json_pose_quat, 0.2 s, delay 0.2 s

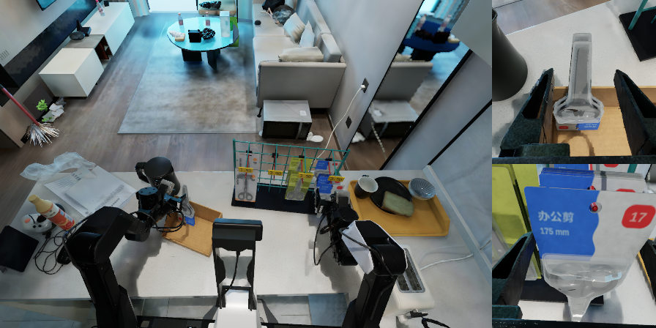R 444 -315 278, 98 -5 -19, -5 -100 0, 83. L 438 261 225, 83 -27 -48, -31 -95 0, 47. Camera -43 -19 1051, 62 2 -79, 6 -100 1
{"right": {"position": [0.444, -0.315, 0.278], "rotation": [0.017, 0.771, -0.017, 0.637], "gripper": 0.083}, "left": {"position": [0.438, 0.261, 0.225], "rotation": [0.078, 0.850, -0.135, 0.504], "gripper": 0.047}}

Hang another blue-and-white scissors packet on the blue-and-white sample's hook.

{"right": {"position": [0.456, -0.316, 0.271], "rotation": [0.015, 0.770, -0.019, 0.638], "gripper": 0.043}, "left": {"position": [0.445, 0.257, 0.221], "rotation": [0.078, 0.848, -0.136, 0.507], "gripper": 0.048}}
